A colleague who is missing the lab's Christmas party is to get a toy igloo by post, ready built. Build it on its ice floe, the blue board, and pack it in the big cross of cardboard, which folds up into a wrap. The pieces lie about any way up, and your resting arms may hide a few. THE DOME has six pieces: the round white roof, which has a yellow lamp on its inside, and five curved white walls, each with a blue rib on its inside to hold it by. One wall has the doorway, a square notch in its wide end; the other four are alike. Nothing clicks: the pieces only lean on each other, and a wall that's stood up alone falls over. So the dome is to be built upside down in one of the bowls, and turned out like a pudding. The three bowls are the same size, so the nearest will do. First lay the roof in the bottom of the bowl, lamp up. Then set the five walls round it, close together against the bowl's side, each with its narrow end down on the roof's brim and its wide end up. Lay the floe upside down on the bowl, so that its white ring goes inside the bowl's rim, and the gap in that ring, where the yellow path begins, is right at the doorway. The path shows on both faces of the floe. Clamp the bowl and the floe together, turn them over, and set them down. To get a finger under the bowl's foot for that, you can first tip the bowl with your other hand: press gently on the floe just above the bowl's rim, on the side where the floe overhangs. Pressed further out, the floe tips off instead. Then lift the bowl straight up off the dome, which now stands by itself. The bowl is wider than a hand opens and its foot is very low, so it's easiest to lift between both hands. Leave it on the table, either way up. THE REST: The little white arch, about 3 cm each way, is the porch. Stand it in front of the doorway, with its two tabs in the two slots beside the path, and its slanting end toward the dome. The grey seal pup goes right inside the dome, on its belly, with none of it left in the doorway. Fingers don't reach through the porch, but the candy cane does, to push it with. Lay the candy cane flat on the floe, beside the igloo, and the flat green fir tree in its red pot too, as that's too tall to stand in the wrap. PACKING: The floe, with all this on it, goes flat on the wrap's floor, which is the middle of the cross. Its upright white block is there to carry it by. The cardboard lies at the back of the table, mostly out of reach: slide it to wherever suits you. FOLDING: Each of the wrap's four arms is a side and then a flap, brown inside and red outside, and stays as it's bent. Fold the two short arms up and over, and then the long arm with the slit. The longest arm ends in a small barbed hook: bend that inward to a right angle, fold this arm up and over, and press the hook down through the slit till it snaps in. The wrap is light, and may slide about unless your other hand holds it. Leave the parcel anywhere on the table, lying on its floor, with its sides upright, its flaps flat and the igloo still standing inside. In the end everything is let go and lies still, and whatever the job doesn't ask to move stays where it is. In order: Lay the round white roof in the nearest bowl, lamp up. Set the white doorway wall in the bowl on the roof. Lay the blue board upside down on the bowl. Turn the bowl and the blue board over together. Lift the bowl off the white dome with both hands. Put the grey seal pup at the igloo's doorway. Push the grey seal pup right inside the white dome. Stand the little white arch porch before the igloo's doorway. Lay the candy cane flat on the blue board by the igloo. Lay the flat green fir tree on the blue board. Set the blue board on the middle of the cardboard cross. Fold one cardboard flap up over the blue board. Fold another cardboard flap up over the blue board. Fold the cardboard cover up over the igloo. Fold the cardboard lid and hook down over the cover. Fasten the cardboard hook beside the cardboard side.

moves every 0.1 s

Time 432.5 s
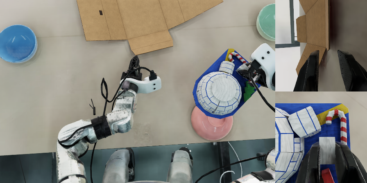C577 R578667305457579544572500570018e586636242 L507693321520540589509590458025e464664256

L502506513
L501505513
L501505512
L502505512
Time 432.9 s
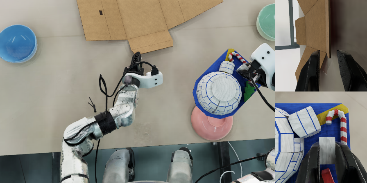C577 R578667305457579544572500570018e586636242 L508695326520540589508590458023e468664257

L501505510
L500504509
L500504508
L500503508
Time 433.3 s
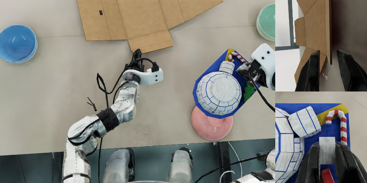C577 R578667305457579544572500570018e586636242 L508696329520540589508590458023e470664257

L501503508
L500502505
L500501502
L499500501500499499476
